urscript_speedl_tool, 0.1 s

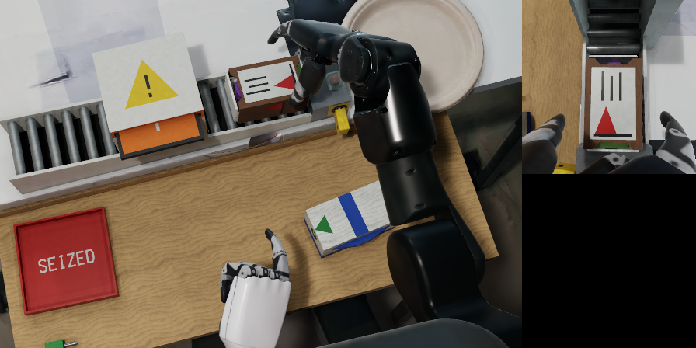R 22 1014 484, -51 84 -16, -26 3 96, 82, tips -21 64 178, -19 161 184, -23 86 125, -40 84 125, -57 84 117. L -18 1027 232, -15 60 79, 60 -58 55, 77, tips 21 77 170, 21 170 173, 26 105 118, 46 107 114, 62 108 107. Camera 1121, 0 95 32, 100 0 0

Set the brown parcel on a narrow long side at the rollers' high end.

speedl(in_tool([-0.040, 0.003, 0.063, -0.02, 0.00, 0.04]), a=5) # right
rq_move(10) # right
set_thumb([0.000, 0.000, 0.000]) # right
set_index([0.000, 0.000, 0.000]) # right
set_middle([0.000, 0.000, 0.000]) # right
set_ring([0.000, 0.000, 0.000]) # right
set_little([0.000, 0.000, 0.000]) # right
speedl(in_tool([0.000, 0.000, 0.000, 0.00, 0.00, 0.00]), a=5) # left
rq_move(55) # left
set_thumb([0.000, 0.000, 0.000]) # left
set_index([0.000, 0.000, 0.000]) # left
set_middle([0.000, 0.000, 0.000]) # left
set_ring([0.000, 0.000, 0.000]) # left
set_little([0.000, 0.000, 0.000]) # left
